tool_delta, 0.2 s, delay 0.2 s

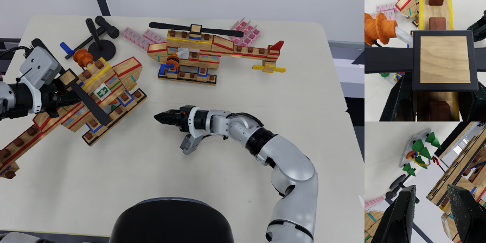R -53 591 287, -89 37 28, -46 -70 -55, 33. L -217 448 278, 56 64 53, 68 2 -73, 31. Camera 700, 0 91 42, 100 0 0

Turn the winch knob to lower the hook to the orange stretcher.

R500500500500500500501 L485497520499502500469
